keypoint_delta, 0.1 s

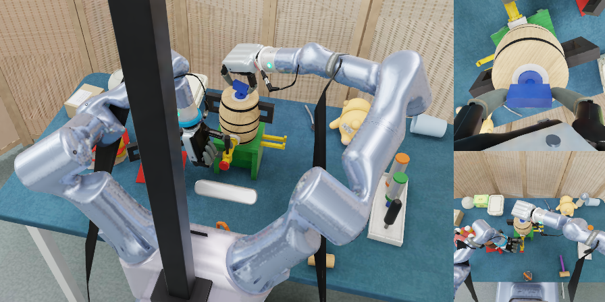R 36 739 942, 7 99 13, -80 -2 60, 45, tips 3 67 133, 5 133 140, -7 87 84, -25 86 81, -44 91 80. L 10 881 847, 96 27 -9, -26 96 4, 17, tips 0 73 134, 1 115 142, 11 83 87, 29 84 82, 48 90 80. Camera 1050, 0 72 69, 100 0 0

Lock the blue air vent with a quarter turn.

R505501501488500511495500485i500500500 L500500500503489500497511500t500500500i500500500
